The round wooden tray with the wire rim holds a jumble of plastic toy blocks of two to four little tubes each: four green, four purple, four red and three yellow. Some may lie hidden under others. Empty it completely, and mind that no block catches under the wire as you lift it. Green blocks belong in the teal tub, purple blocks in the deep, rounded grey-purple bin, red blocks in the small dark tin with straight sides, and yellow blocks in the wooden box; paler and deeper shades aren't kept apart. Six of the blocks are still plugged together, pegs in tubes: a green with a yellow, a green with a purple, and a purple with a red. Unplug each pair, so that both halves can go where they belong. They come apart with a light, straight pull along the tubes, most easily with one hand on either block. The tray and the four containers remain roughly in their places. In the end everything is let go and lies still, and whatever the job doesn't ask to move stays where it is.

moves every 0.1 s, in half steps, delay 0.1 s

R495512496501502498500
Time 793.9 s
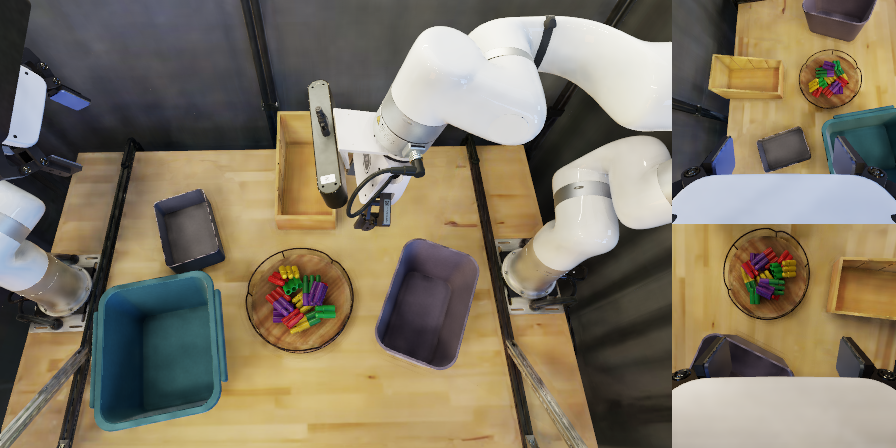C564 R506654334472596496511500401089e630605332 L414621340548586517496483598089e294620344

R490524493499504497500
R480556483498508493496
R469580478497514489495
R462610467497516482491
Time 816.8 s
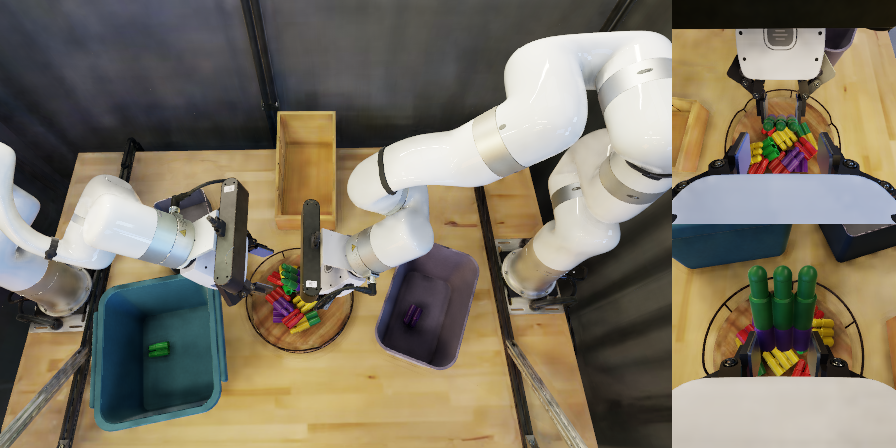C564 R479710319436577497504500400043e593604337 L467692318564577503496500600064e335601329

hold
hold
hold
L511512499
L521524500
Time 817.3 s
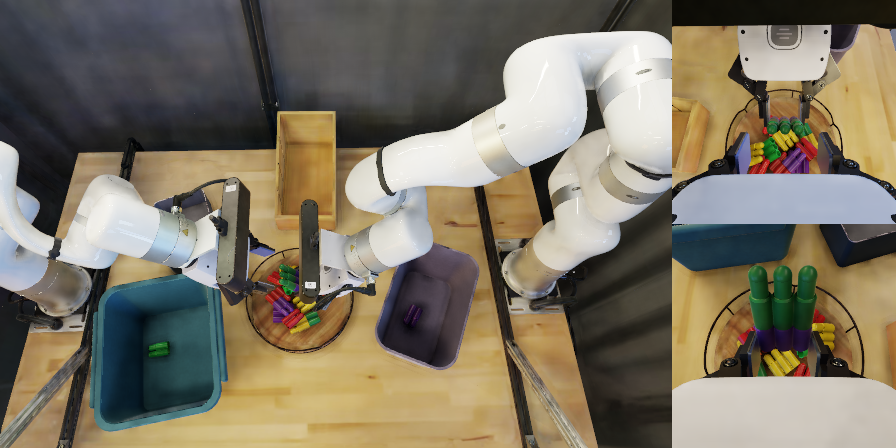C564 R479710319436577497504500400043e592604337 L468692318565576503496500600064e338601328

L527540502
L531546501
L527542500
L523534499
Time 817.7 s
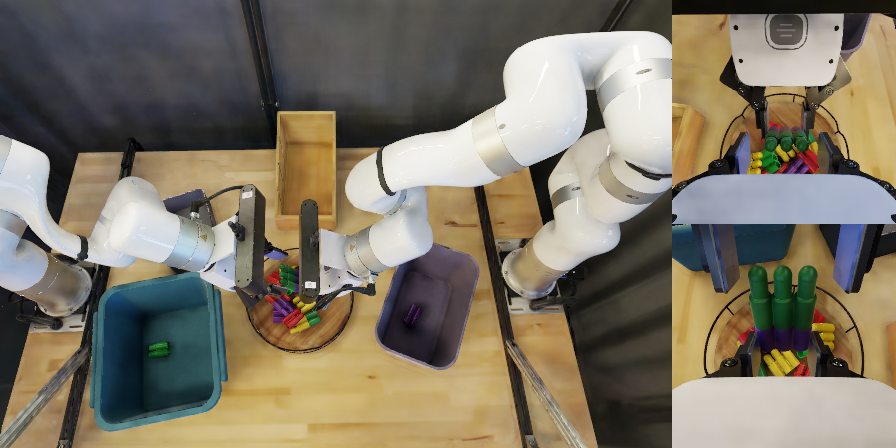C564 R479710319436577497504500400043e592604337 L474700319564576503495500600064e347601326

L513516498501500503460
L504506499501500503460
L501500496500502500460
L500500500500500500460
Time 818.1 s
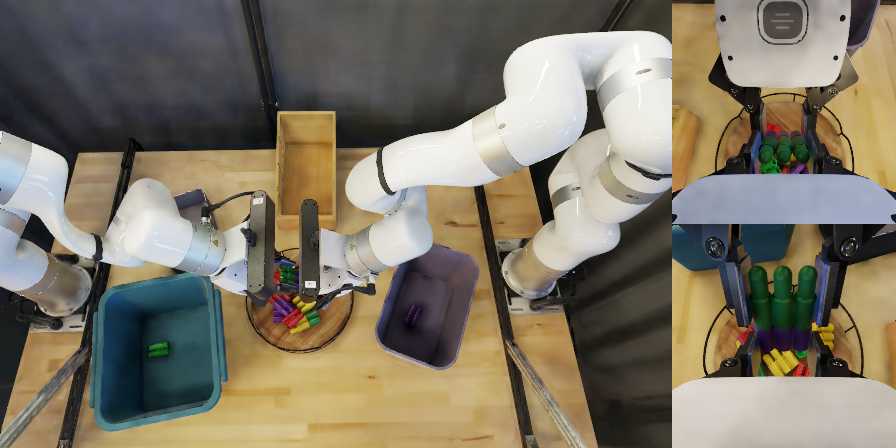C564 R479710319436577497504500400043e593604337 L476702319564577503496500600043e352602326

L500500500500500500460
L500500500500500500460
R501502498 L498496499
L498492499
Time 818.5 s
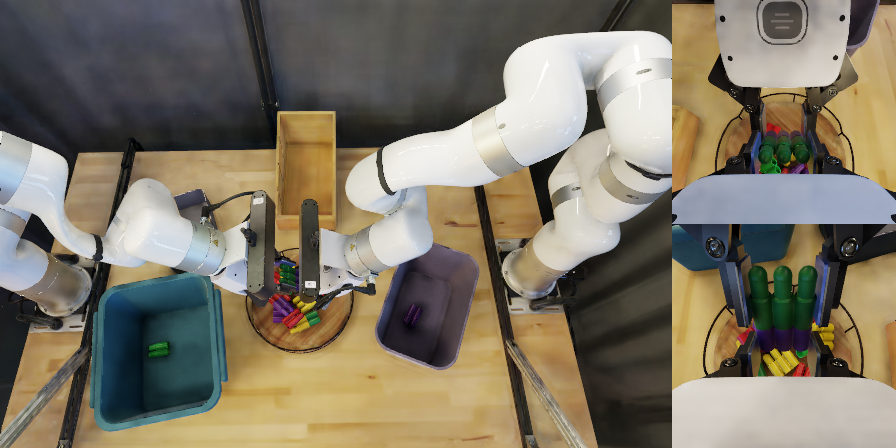C564 R479710319436576497504500400043e592604337 L476702319564577503496500600043e351602326

R503504499 L496488501
R504508499 L494484500
R503508499 L492480500
R504510499 L489478501
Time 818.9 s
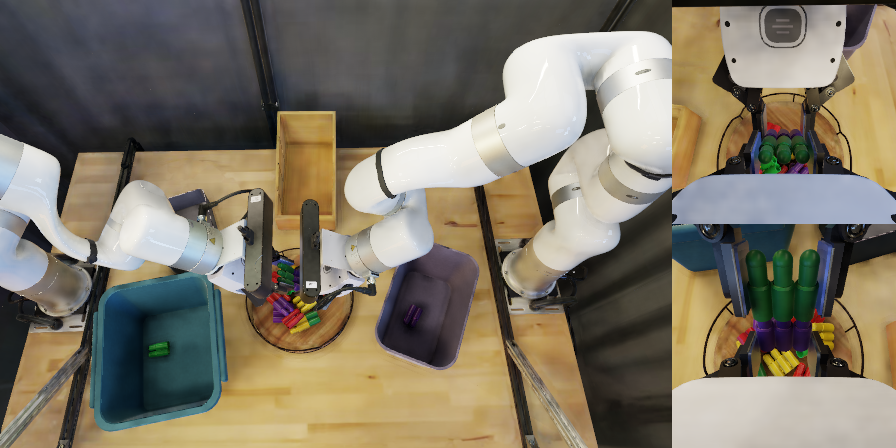C564 R479711319436577497504500400043e592604337 L474699318563577503496500600043e348601326

R502508501 L489478501
R502506501 L489480501
R502504501 L494484500
L496488501
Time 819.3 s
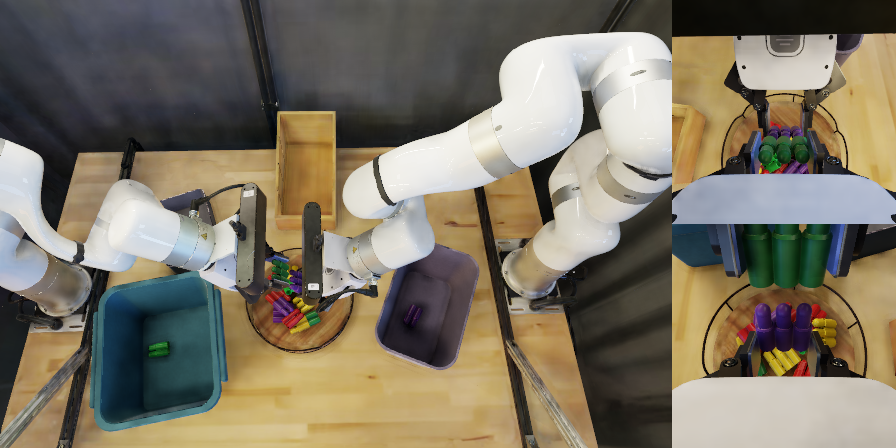C564 R480712319436577497504500400043e591604337 L473695319564577503496500600043e344601327

L498494499
hold
hold
hold
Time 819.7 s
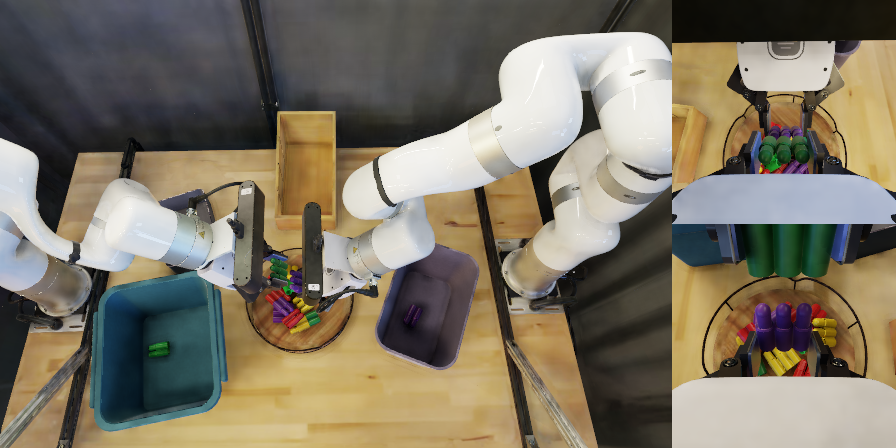C564 R480712319436577497504500400043e591604337 L472695319564577503496500600043e343601327

hold
L485504493499500504490
L472508489498498508490
R504496495501500496490 L441514475497496518490
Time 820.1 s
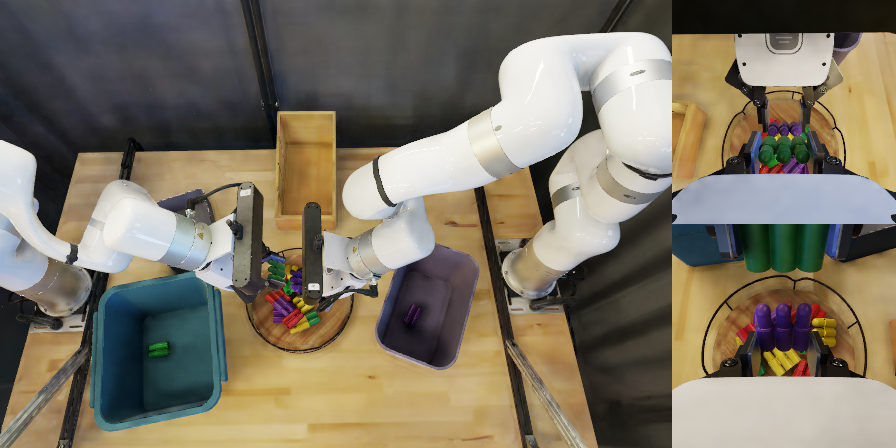C564 R480712319436577497504500400043e592604337 L470696318561579503495500600043e340601328

R506490500500500492490 L454508479498498514490
R512490502499502491490 L448504471498498514490
R517492505499504489490 L461508484498496512490
R530488497502502488490 L430512461496498520490
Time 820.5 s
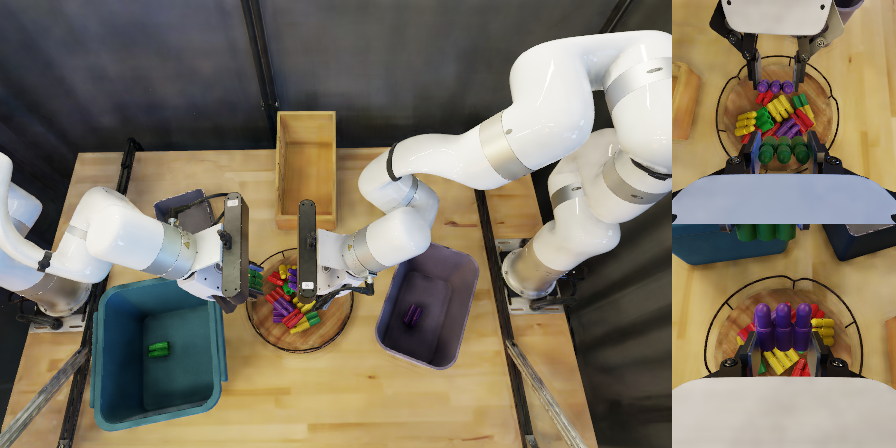C564 R480709319440580498504500400043e598603337 L459698313551586503492501600043e333601330

R549492490499500483490 L443512476497496518490
R573484481499498477490 L427510460495498522490
R610486482500502473490 L389526453495492536490
R627480477499502477490 L373526437495492536490
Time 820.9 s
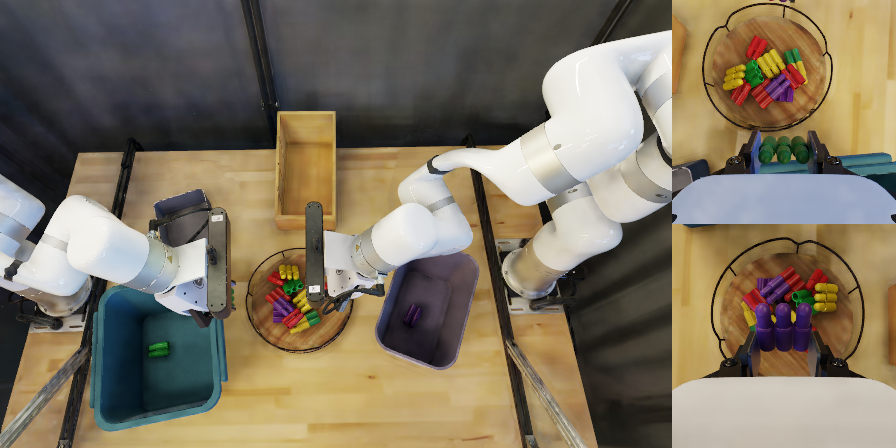C564 R496708316455589499503500400043e612603338 L440704305531595502486502599043e327602333

R635490477500500475490 L391534447496492534490
R635492477500500473490 L409542455496494532490
R633496477500500473490 L449560476499494531490
R627498477499500477490 L482574492500496527490
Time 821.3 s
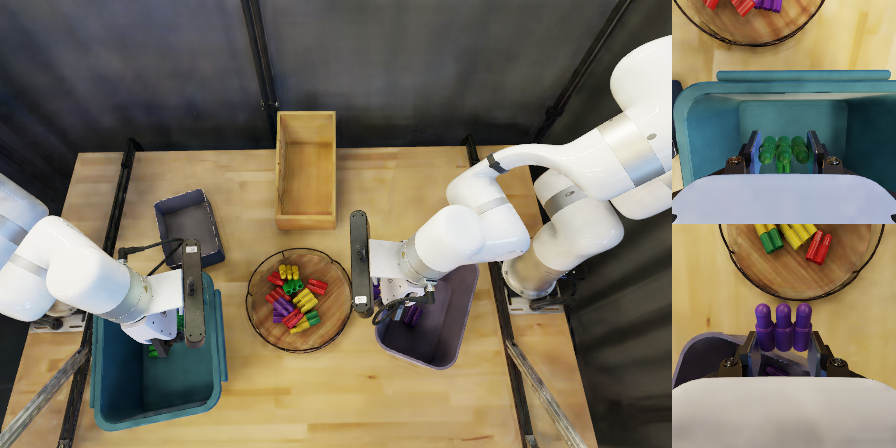C564 R525708312476597500502500400043e632606344 L421712296507600500481502598043e329603333

R605510481500500475490 L495604503501496517490
R580518485500500473490 L497624503500498506490
R542536492501500475490 L485616508502500507490
R511550497502500480490 L484594510505500506490
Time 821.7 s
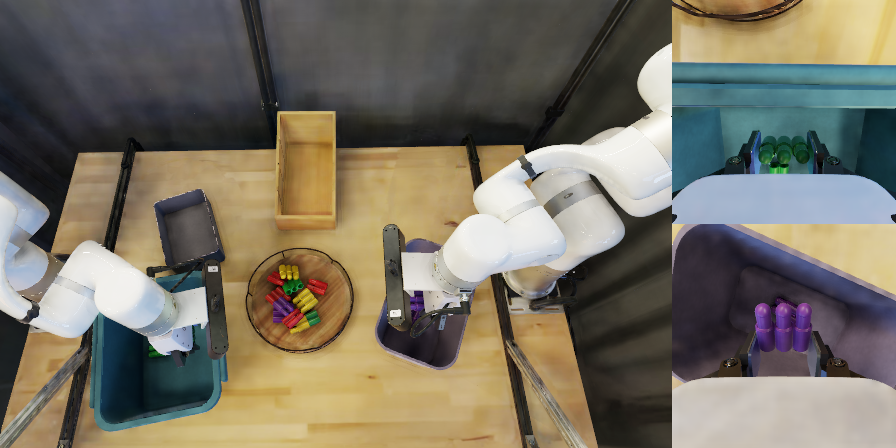C564 R542711309494600500502500400043e637608347 L421734296501600499479501598043e344601326

R504582501502500488490 L492560504
R502602501 L491542503
R515598507502500494490 L497520501499500502518
R513580504502500494490 L497508501499500502518
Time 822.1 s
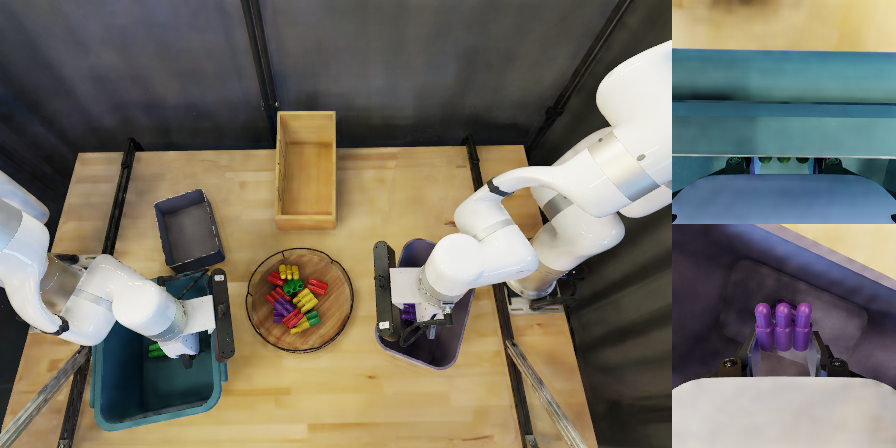C564 R542729308499600500502500400043e624604342 L420743296500600500479500598044e353602321

R508552502 L500500500500500500516
R510536503 L500500500500500500505
R504518501501500498518
R504508501501500498518
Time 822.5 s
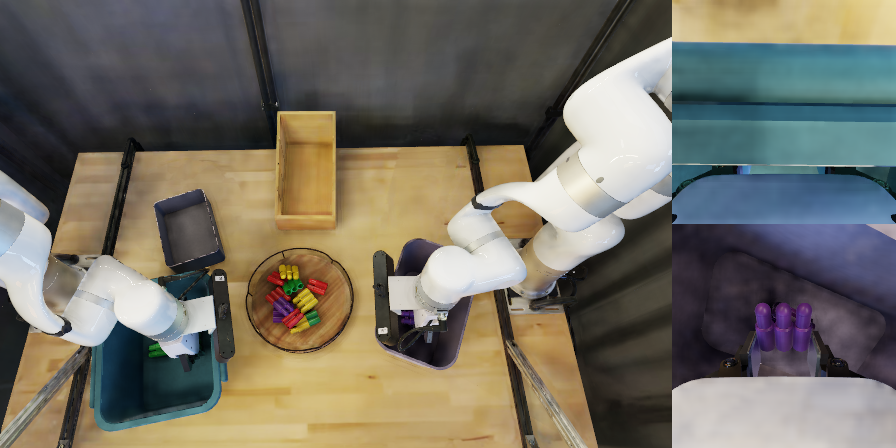C564 R543737309500600500502500400043e616602338 L420743296499600500479500598060e353602321

R500500500500500500516
R500500500500500500506
hold
hold
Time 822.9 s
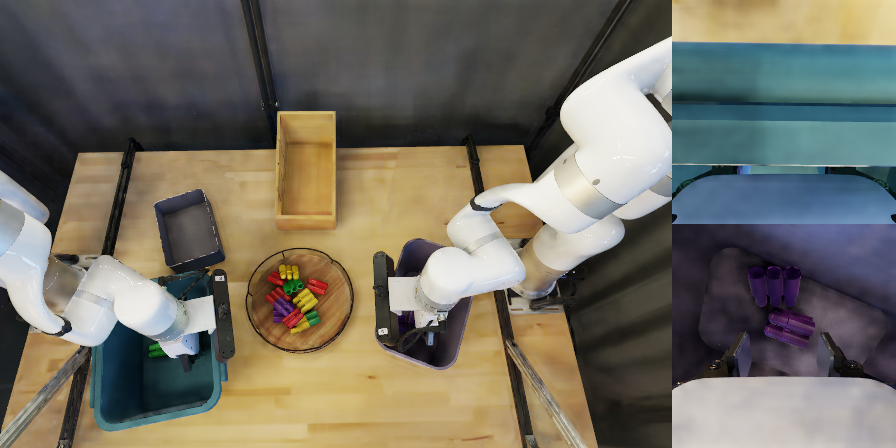C564 R543737309500600500502500400059e616602338 L420743296499600500479500598060e353602321

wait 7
R500484500 L500486500
R500468500 L500472500
R494428498 L505434497
R494400498 L504404499
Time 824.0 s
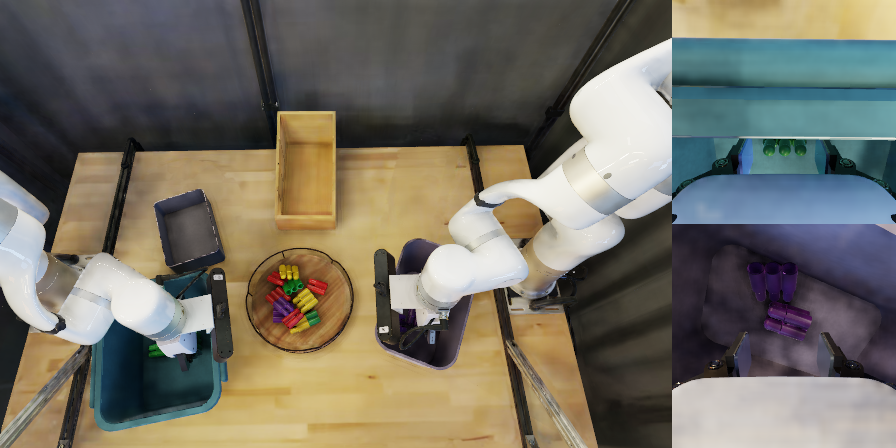C564 R545731310503600501502501400059e622604341 L419737297497600501479498598060e347601324

R485374493498500506500 L512380495497510495500
R489366494498500506500 L512372495497522495500
R511394493496500507500 L536398499497530495500
R535426494496500505500 L558428503497534495500
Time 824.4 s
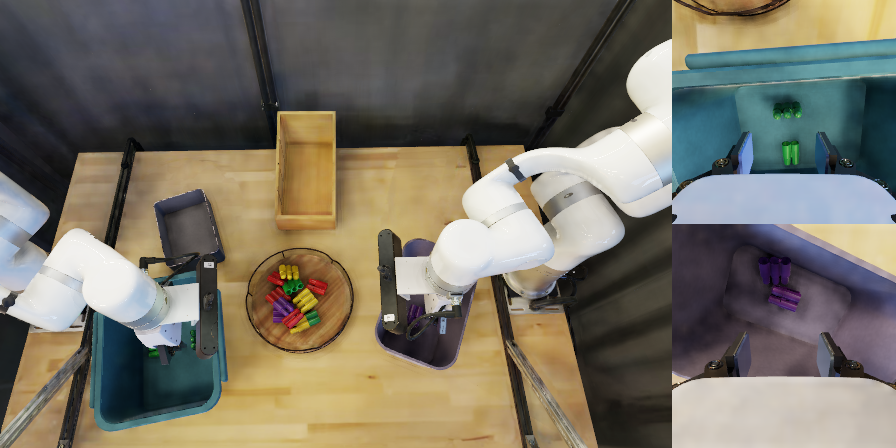C564 R545707309501600500501500400059e638609347 L422714296499600500494500600060e337601330

R543464497 L591466516499538497500
R535486496 L623488522501542498500
R521498498 L637502531502542501500
R504498499 L642504530502546501500
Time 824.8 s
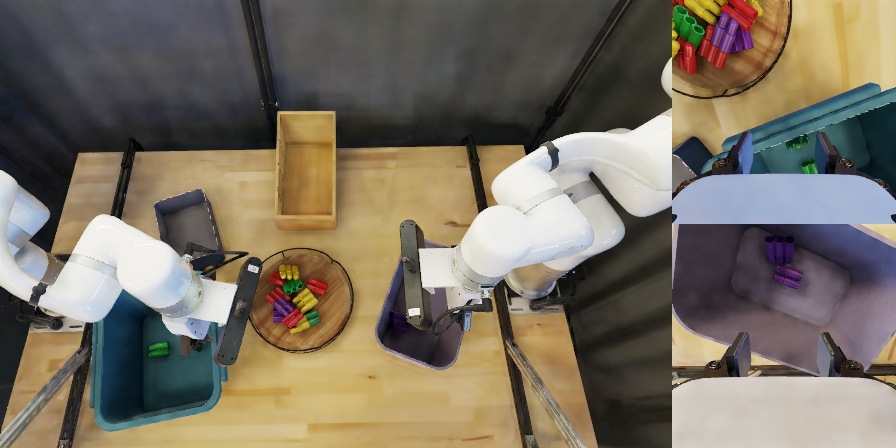C564 R552702309500600500502500400059e647614351 L444710300500600500528500596060e349602325

L641504532502544501505
L637506531502542501505
L607528521500540500500
L575552513501538498500
